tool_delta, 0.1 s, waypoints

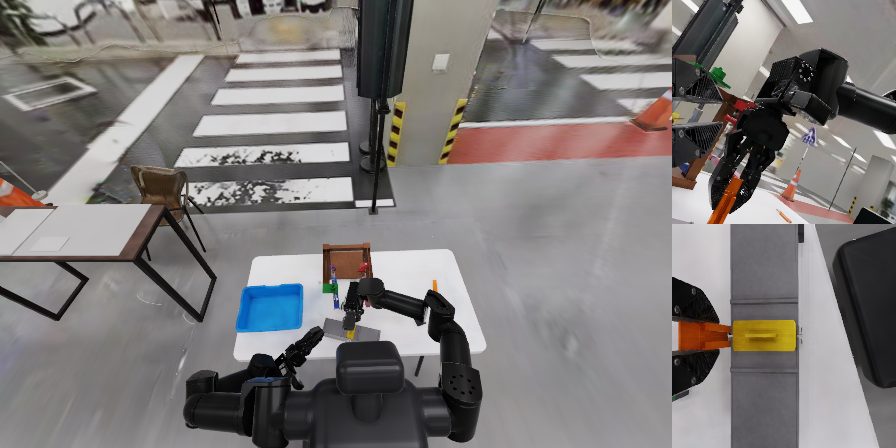R 43 1280 506, 0 100 -1, -97 0 25, 22. L -106 1169 406, 73 -23 64, 45 87 -20, 17. Camera 1376, -2 76 65, 100 3 0

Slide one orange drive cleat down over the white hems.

R500500502500500500478 L499500499499500499501
